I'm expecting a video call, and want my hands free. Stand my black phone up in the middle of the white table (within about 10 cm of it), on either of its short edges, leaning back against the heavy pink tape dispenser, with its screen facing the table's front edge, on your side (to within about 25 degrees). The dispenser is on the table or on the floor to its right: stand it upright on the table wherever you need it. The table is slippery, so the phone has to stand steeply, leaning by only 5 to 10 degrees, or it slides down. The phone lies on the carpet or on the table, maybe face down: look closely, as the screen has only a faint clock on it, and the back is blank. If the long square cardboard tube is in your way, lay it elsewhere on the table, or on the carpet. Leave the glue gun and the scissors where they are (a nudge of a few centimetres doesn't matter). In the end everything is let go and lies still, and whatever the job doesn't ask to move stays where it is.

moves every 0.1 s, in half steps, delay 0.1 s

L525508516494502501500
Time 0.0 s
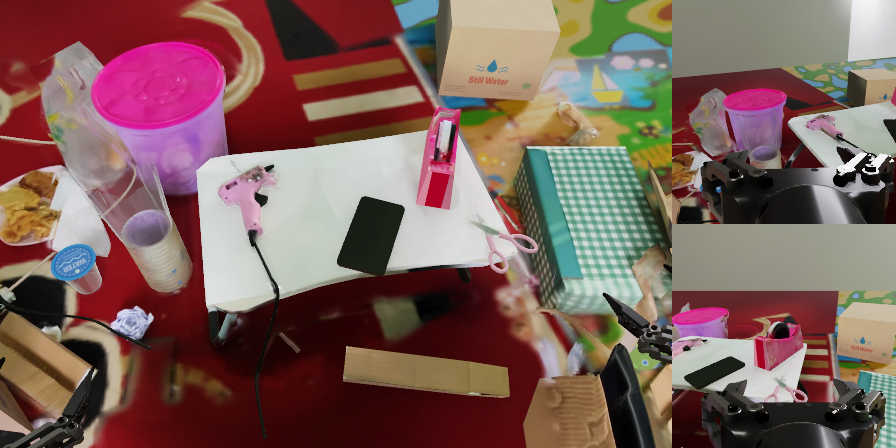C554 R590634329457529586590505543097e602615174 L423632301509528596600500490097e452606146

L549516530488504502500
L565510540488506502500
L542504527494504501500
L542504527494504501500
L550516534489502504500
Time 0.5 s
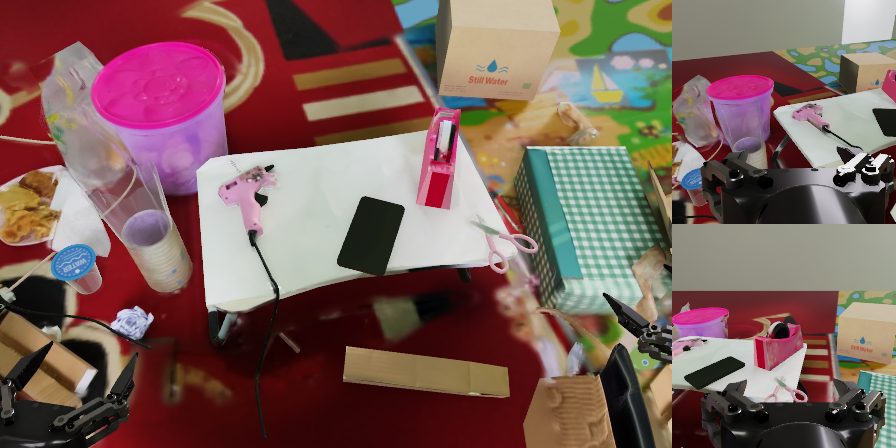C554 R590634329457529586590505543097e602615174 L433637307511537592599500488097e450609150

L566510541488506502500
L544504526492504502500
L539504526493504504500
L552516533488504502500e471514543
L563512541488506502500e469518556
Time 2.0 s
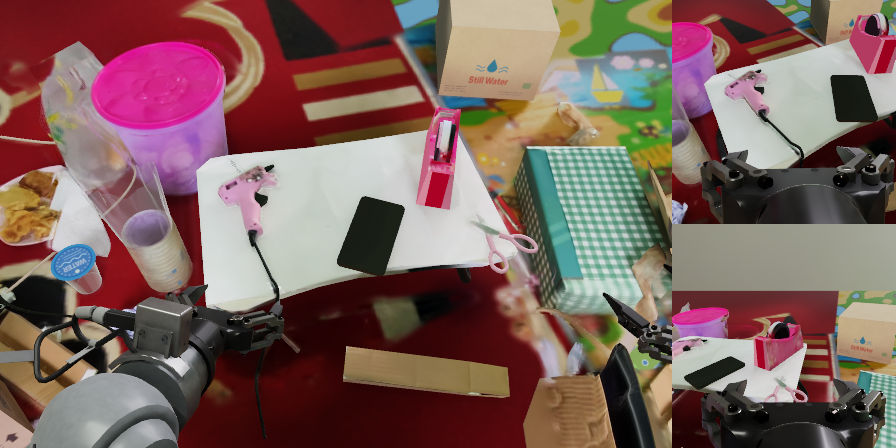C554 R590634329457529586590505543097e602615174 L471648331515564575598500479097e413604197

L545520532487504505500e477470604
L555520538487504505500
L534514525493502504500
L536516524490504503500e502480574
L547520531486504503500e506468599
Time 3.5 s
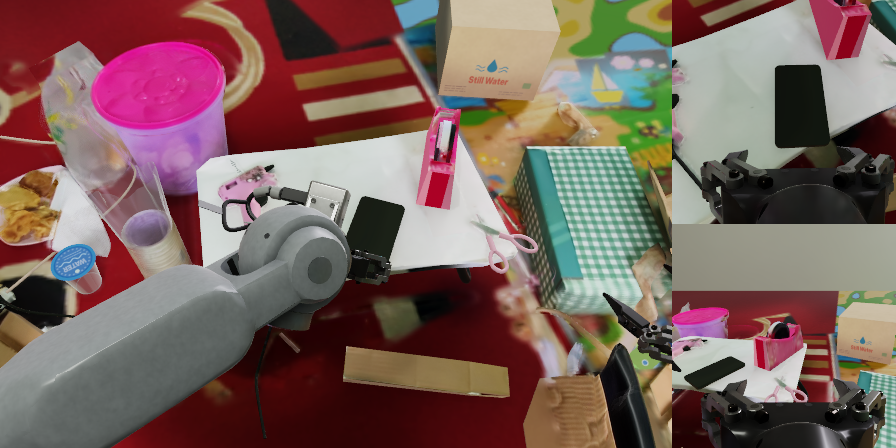C554 R590634329457529586590505543097e602615174 L504660351517583552596499472097e422587254

L514508513e512470534
L511504512496500502500e506460536
L508504510
L508504510496502502500
L509506509e508468527
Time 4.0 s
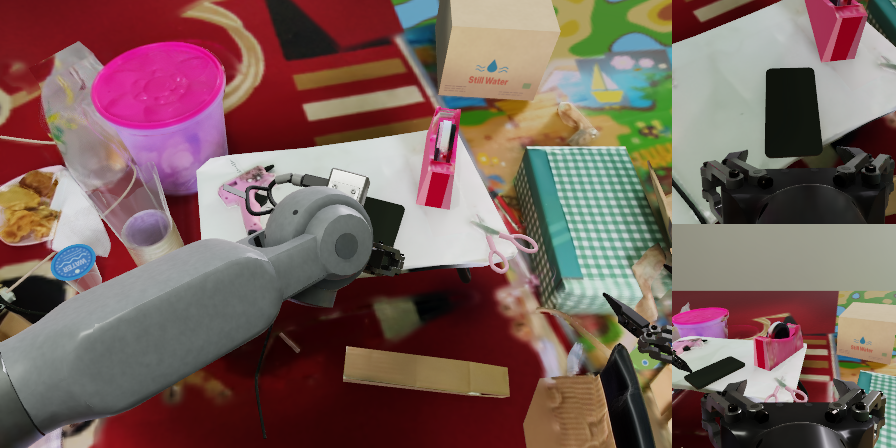C554 R590634329457529586590505543097e602615174 L508661353516586549596499471097e425583261

L510502510e508458532
L502500508
hold
Le501490506
Le501490506
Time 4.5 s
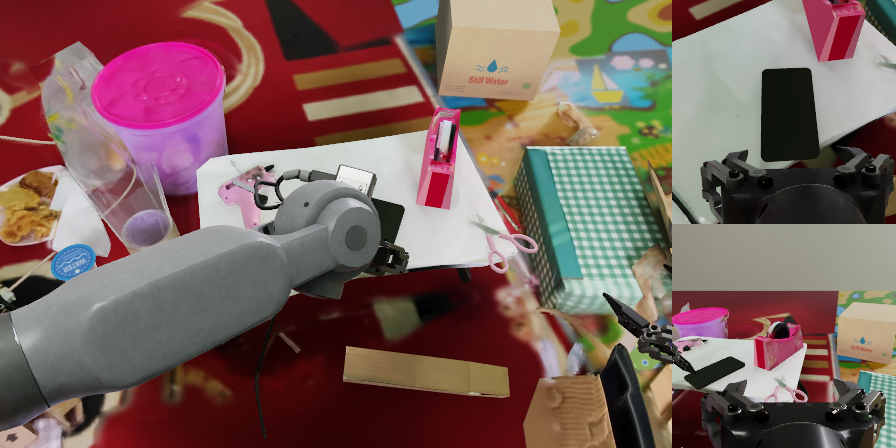C554 R590634329457529586590505543097e602615174 L510662354516586548596499470097e427578266

hold
hold
hold
L509506529497500499500
L517510557
L510506552
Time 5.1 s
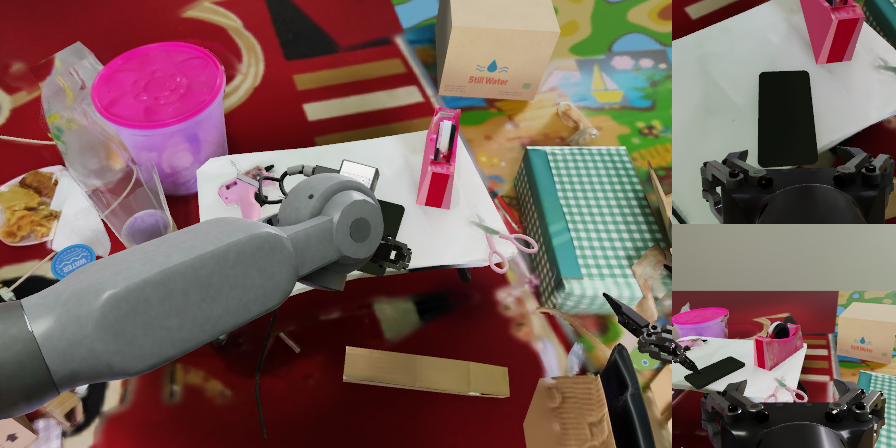C554 R590634329457529586590505543097e602615174 L512663358517587547595498470097e429576268

L503514546e534464536
L508520548e540458540
L501514543
L495520528
L497526520e525484516
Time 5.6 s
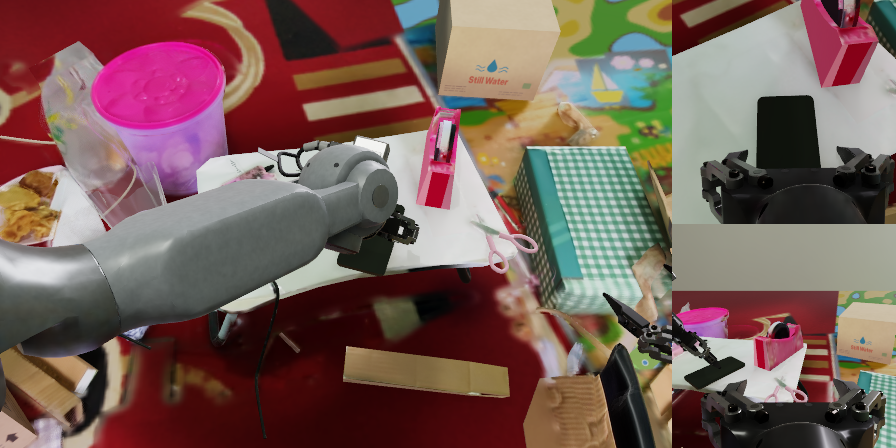C554 R590634329457529586590505543097e602615174 L515666369516587547595498470097e439571276

L501526515e526480518
L497520515
L498512513
L498510508
L500514504e515486510
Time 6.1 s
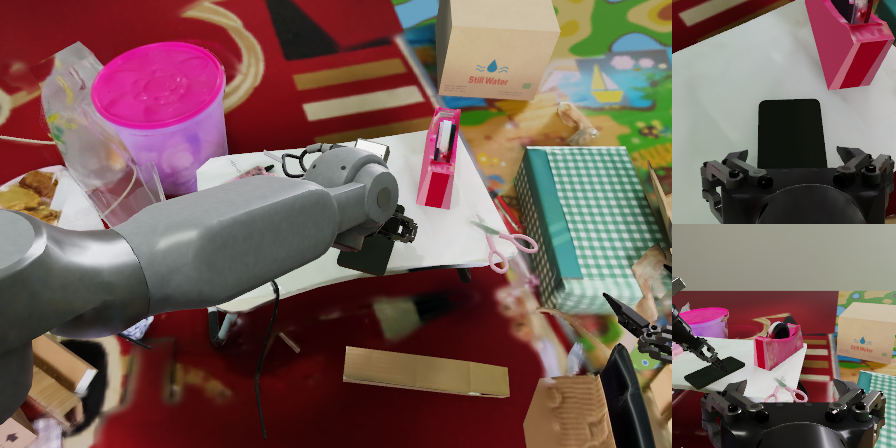C554 R590634329457529586590505543097e602615174 L515671372516587547596498470097e444569278

L501516506e517484511
L499508510
L498506508
L500506504
L499504503
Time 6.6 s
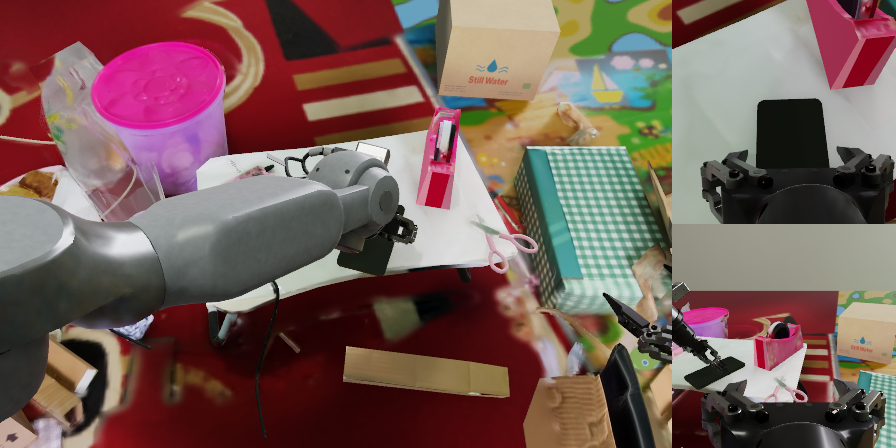C554 R590634329457529586590505543097e602615174 L516673374516587547596498470097e446568280

Le505490504
L499502498498502501460e505490504
L498498501498502501460
L499498503500500500460
L500500500500500500460
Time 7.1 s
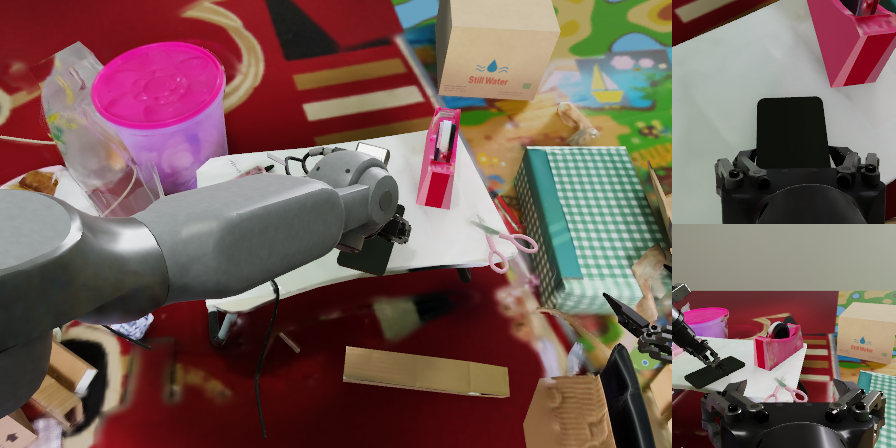C554 R590634329457529586590505543097e602615174 L515674373516587547595499470079e447567280

L500500500500500500460
L500500500500500500460
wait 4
L499470498
L496440497
Re537482493 L496428497
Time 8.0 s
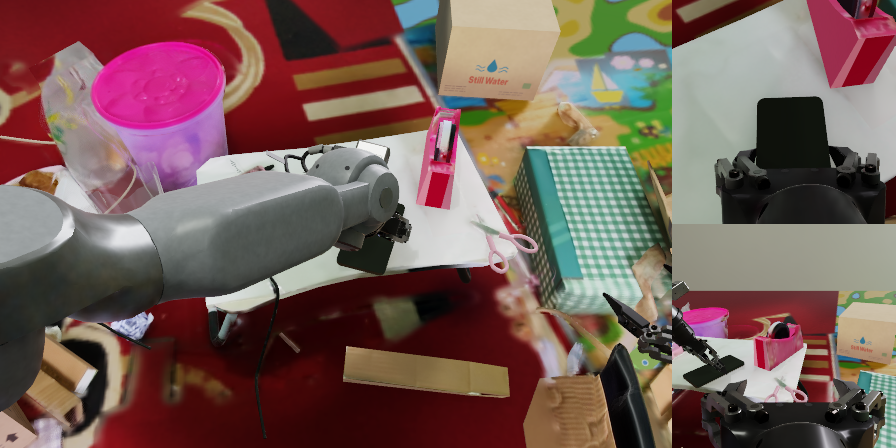C554 R590634329457529586590505543097e603614174 L515671373516587546595499470079e445566280

Re547476490 L490440485503502485490
R496504497 L483452473506502469490
L466462466506500465490
Re534482495 L472466461507502462490e405490443
Re543478495 L474472457506502460490e413498436
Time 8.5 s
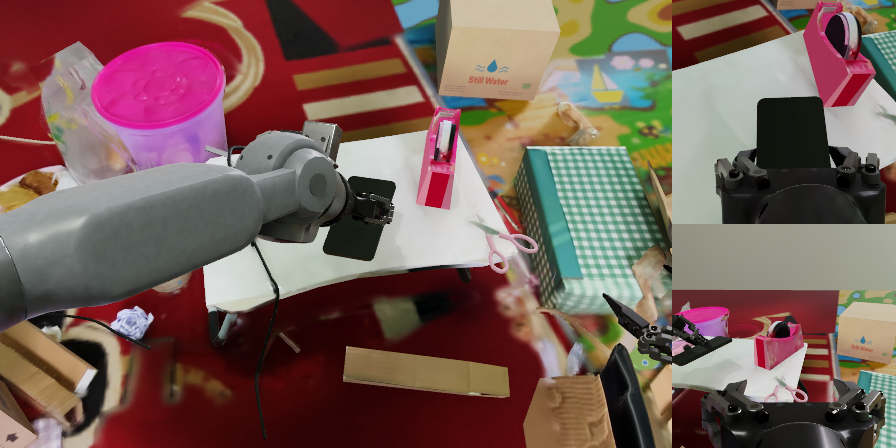C554 R590634329457529586590505543097e607612173 L510656369534579551593480470079e426561272

R499504498 L467474456505502463490
L466472459507502462490
L467472461507502462490
R482502521493508499500e524498514 L469476464505500468490
R460502543483514498500e518516538 L472478470505500472490
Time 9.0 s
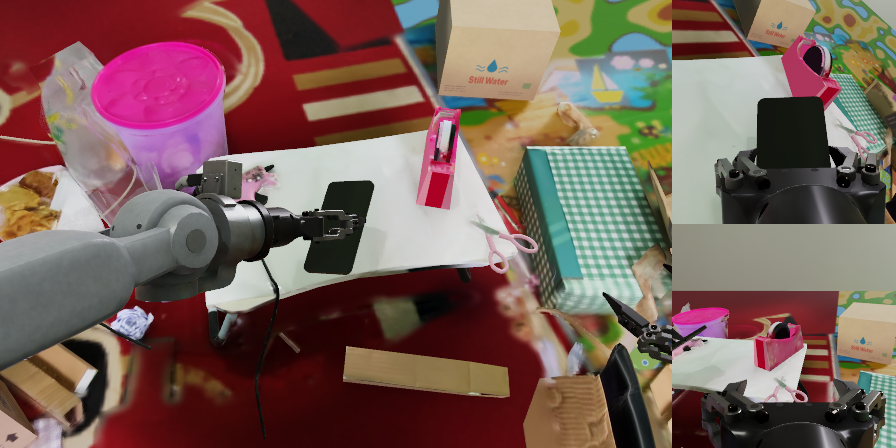C554 R590635329459530586591505542097e611611174 L502649360559560554581451466079e408562255

R440492544485510497500 L481480474504500475490
R441488546487512498500 L478482476504500475490e478522455
R442496548483516498500 L477480474505500472490e479524452
R440492544486512499500e542516582 L472484479504500475490
R440492544487512500500e629472612 L470484478504500477490
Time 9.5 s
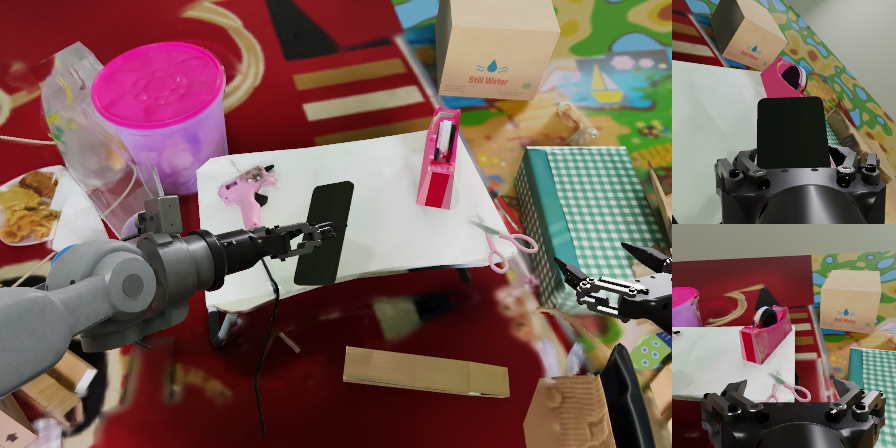C554 R579635341473545585596509526097e611618190 L497643353572541556566435462079e401566244

R444504544482510492500 L471478477504498475490
R445508541481508490500e604460657 L472482479503498476490
R446510539481510490500e556472656 L473486476503500476490
R448512542480512493500 L470480478506500474490
R449510539484510495500 L469486481505498477490
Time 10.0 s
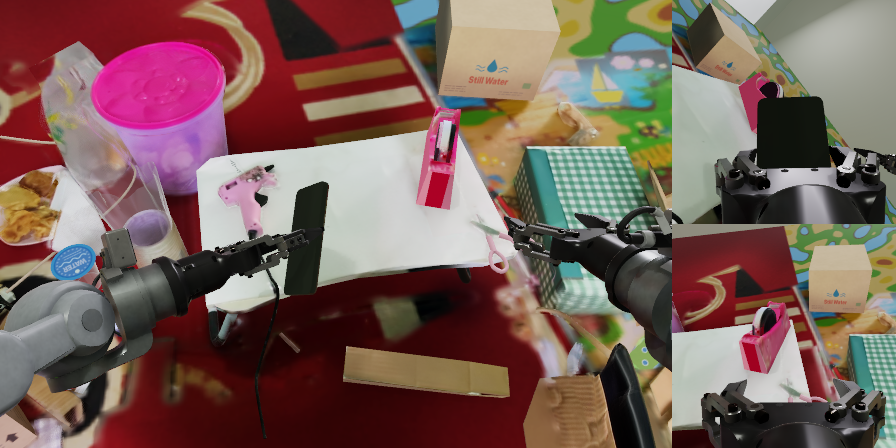C554 R566635353485558580599510512097e630613224 L491637347580521557549423459079e399569237

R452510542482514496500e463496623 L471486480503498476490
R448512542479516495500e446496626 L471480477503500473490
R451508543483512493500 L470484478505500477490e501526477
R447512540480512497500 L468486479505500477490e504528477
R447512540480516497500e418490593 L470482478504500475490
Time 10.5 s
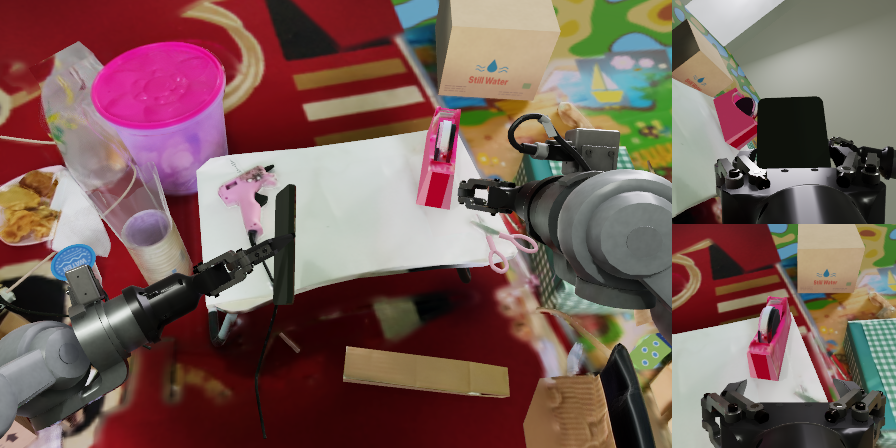C554 R556635364496569573600507499097e620613252 L485633341582502557532416456079e398574232

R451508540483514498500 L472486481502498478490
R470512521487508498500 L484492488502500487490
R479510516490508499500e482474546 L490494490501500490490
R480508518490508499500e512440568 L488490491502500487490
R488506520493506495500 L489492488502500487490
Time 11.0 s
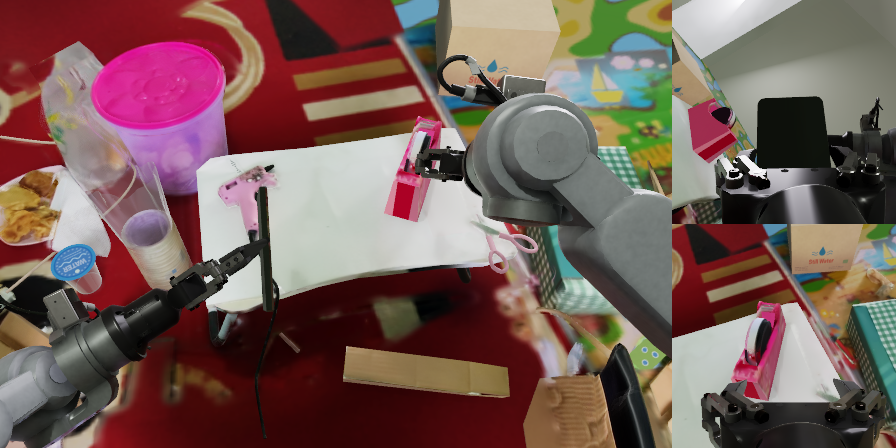C554 R544636372503578562599507487097e605608271 L480628337581485557517414453079e399578230

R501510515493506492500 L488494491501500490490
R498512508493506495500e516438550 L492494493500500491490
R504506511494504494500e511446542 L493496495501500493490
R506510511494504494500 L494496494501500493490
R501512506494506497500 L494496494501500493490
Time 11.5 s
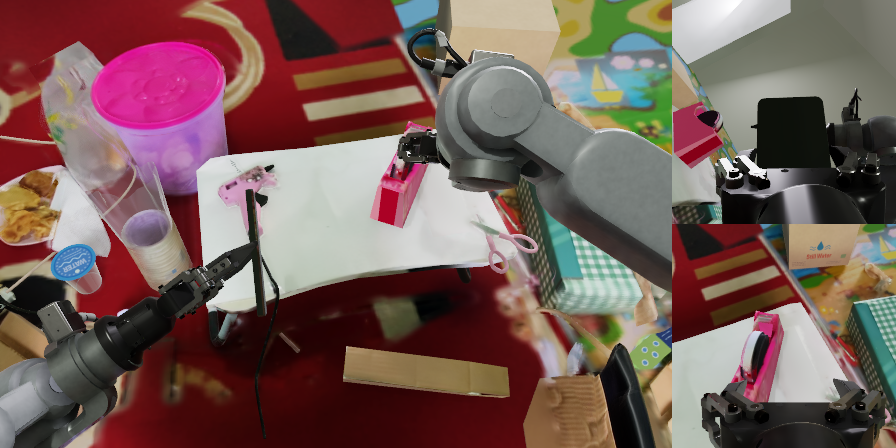C554 R540635376507580559599504483097e607595284 L478627335580479556511413452079e400580229

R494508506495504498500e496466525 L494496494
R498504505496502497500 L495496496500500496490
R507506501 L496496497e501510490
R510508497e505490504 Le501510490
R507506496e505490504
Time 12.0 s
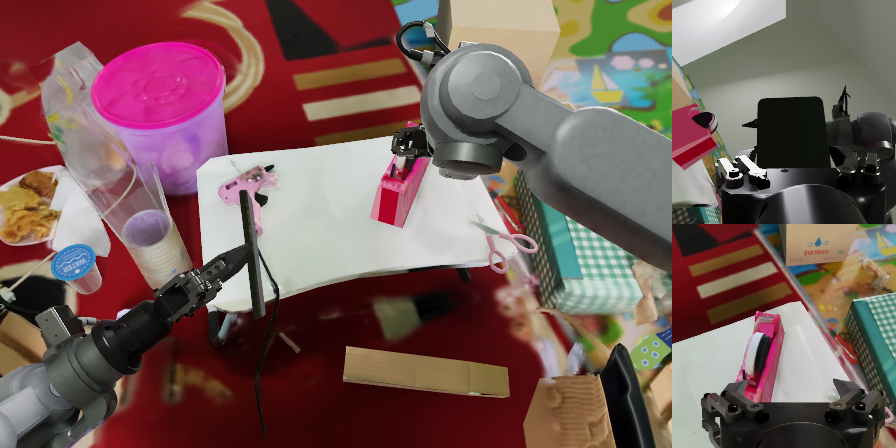C554 R539636378509582557598502481097e605589288 L477626334579475556507413451079e401581228

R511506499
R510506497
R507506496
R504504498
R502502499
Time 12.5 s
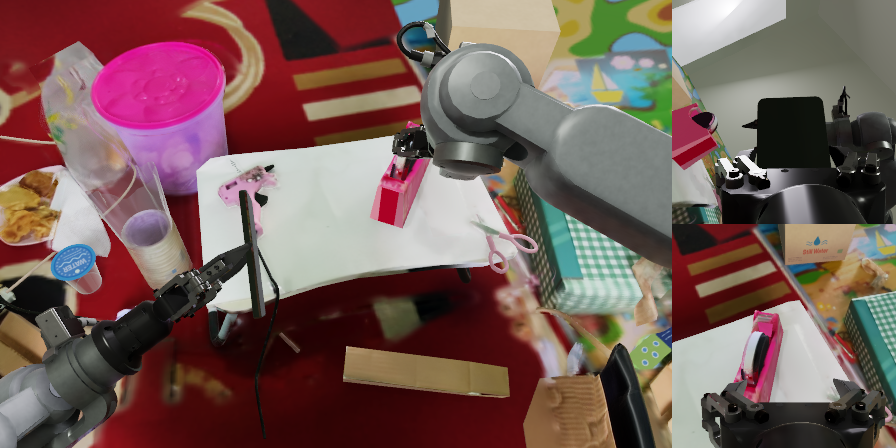C554 R539636378509582556598502481097e606588289 L477626334579475556507413451079e401582228

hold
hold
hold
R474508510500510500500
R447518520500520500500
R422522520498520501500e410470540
